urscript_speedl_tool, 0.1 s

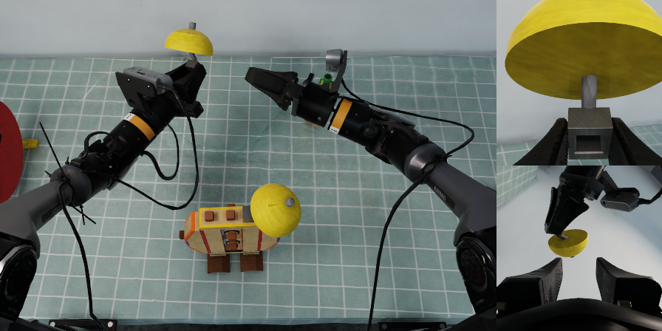R 13 569 399, -90 -4 44, -18 -88 -43, 36. L -97 618 446, 57 6 82, 78 -36 -51, 22. Camera 852, 0 92 40, 100 0 0

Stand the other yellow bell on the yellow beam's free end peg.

speedl(in_tool([0.000, 0.000, 0.000, 0.00, 0.00, 0.00]), a=5) # right
rq_move(162) # right
speedl(in_tool([-0.080, 0.125, -0.062, -0.51, -0.39, -0.26]), a=5) # left
rq_move(254) # left
